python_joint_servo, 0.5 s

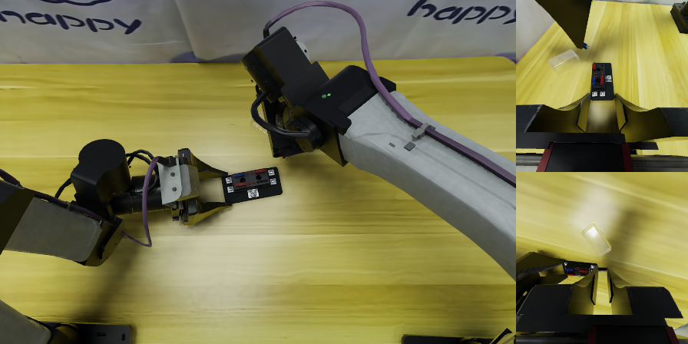R joints 41 116 87 -39 6 24, 331 -22 60, 34 16 -93, 28 -96 -7, 18. L joints -19 113 20 68 57 22, 256 80 18, 19 -95 -24, -98 -20 0, 50. Camera 143 11 629, 23 2 -97, 3 -100 -1
right.servo_j([0.723, 2.027, 1.515, -0.685, 0.103, 0.427])
right.gripper.move(0.018)
left.servo_j([-0.329, 1.980, 0.352, 1.178, 0.997, 0.386])
left.gripper.move(0.050)

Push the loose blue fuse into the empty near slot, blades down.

right.servo_j([0.802, 1.884, 1.307, -0.138, 0.338, 0.357])
right.gripper.move(0.004)
left.servo_j([-0.329, 1.981, 0.346, 1.185, 0.969, 0.382])
left.gripper.move(0.035)
